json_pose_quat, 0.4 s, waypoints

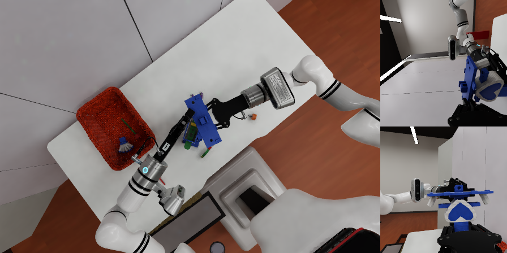R 410 16 299, 20 98 -1, 98 -20 6, 30. L 441 34 372, 30 -95 5, 5 -4 -100, 5. Camera 381 80 825, 8 -6 -100, -61 -79 0
{"right": {"position": [0.410, 0.016, 0.299], "rotation": [0.426, -0.536, -0.466, -0.560], "gripper": 0.030}, "left": {"position": [0.441, 0.034, 0.372], "rotation": [0.121, -0.093, 0.682, -0.715], "gripper": 0.005}}

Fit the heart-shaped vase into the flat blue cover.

{"right": {"position": [0.411, 0.015, 0.300], "rotation": [0.426, -0.537, -0.465, -0.561], "gripper": 0.000}, "left": {"position": [0.441, 0.034, 0.371], "rotation": [0.124, -0.089, 0.683, -0.714], "gripper": 0.022}}
